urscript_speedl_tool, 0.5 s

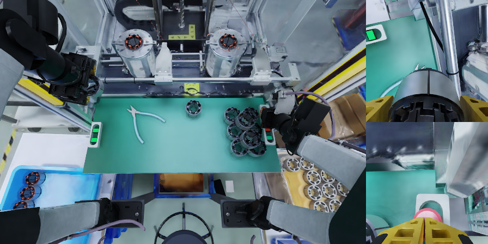R 316 577 254, -4 70 71, 100 6 1, 0. L -261 398 252, -6 95 29, 19 -28 94, 60. Camera 591, 0 94 34, 100 0 0

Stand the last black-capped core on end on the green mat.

speedl(in_tool([0.000, -0.002, 0.000, 0.00, 0.00, 0.00]), a=5) # right
rq_move(255) # right
speedl(in_tool([-0.003, -0.009, -0.003, 0.00, 0.00, 0.01]), a=5) # left
rq_move(203) # left
